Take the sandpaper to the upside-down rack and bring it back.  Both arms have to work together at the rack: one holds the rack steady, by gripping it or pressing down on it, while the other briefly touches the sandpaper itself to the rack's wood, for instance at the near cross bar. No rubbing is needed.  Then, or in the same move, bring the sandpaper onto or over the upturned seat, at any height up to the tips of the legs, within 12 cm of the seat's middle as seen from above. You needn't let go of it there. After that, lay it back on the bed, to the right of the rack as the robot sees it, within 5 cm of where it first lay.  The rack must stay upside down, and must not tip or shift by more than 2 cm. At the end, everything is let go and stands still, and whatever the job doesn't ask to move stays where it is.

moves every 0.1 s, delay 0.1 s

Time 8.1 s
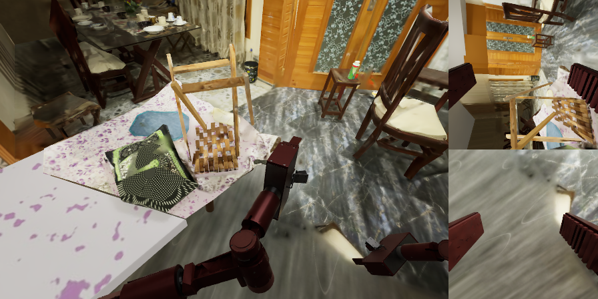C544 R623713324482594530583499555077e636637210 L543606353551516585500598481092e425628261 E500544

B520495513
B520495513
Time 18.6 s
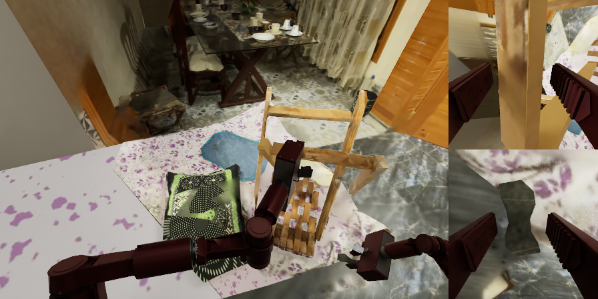C545 R619729323476596518559500581048e636639220 L552614362550517585500598481057e426615276 E500544

R499502500 L501501502
R500503500 L501500502e499493507
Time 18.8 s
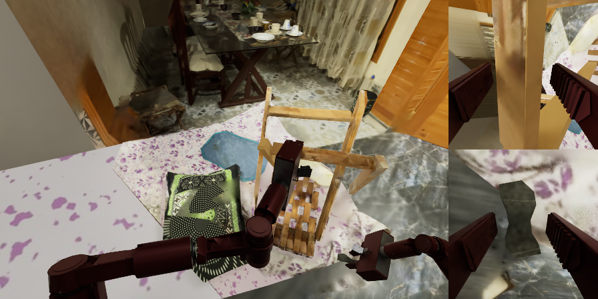C545 R619729323476596518559500581048e636639220 L552615363549517585500598481057e426614277 E500544

R499503500 L501501502e499491508
hold
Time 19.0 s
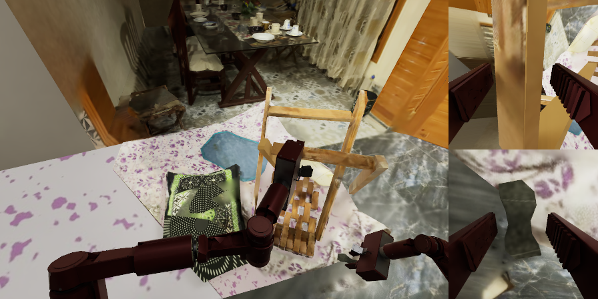C545 R619730323476596518559500581048e636639221 L553615362550517585500598480057e426613278 E500544

R500502500500500500460 L501500500500500500471
R500502500500500500460 L501500500500500500471
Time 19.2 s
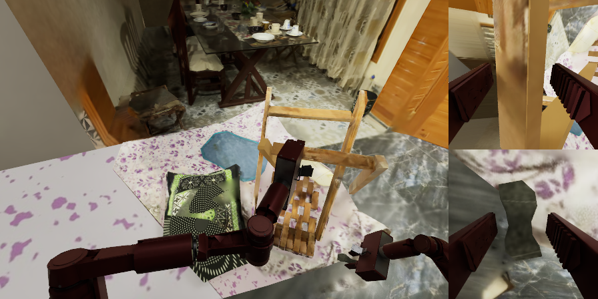C545 R619730323476596518559499581028e635639221 L553614363550516585500598481039e426613278 E500544

R500501500500500500473 L500501500500500500489
R500501500500500500476 L500501500500500500490e499496504
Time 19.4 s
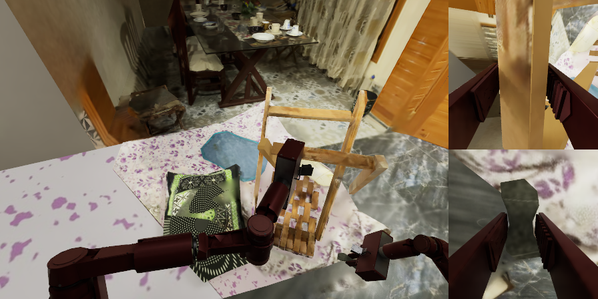C545 R619730324476596518559499581025e635639221 L553614363550516585500598481039e426612279 E500544

R500501500500500500476 L501500500500500500490e499495504
R500500500500500500476
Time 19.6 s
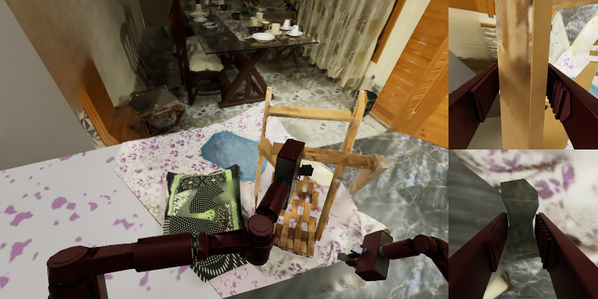C545 R619730324476596518559499581025e635639221 L553614363550516585500598481039e426612279 E500544

hold
hold
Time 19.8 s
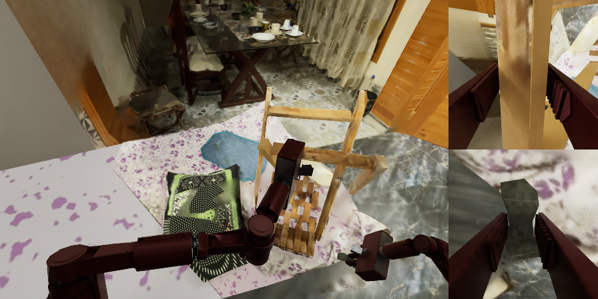C545 R619730324476596518559499581025e635639221 L553614363550516585500598481039e426611279 E500544

R495488499
R490474499
R478471500505506500490
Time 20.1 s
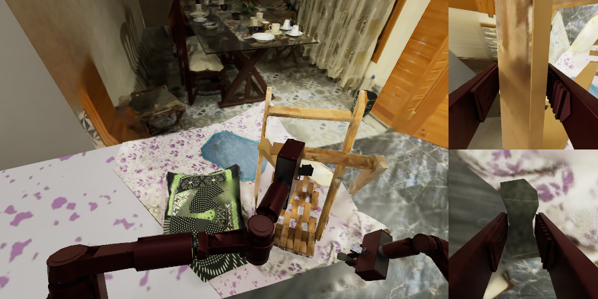C545 R616725324476595518558499581025e635639219 L553614363550516585500598481039e426611279 E500544

R470473500510511500490
R463472498511511500490
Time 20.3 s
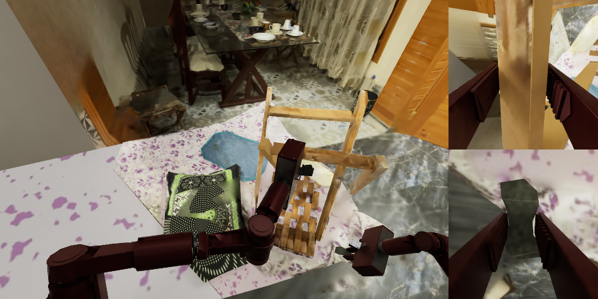C545 R610718325478594527565493576025e635640214 L553614363550516585500598481039e426611280 E500544

R456468500511510500490
R459466512508511501490
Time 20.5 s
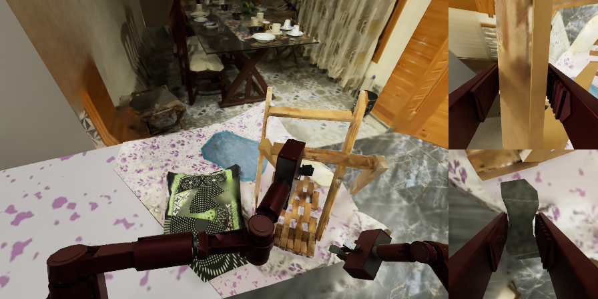C545 R601711325481591537571487569025e631642208 L553614363550516585500598481039e426611280 E500544

R463466521506513502490
R466465530505514503490
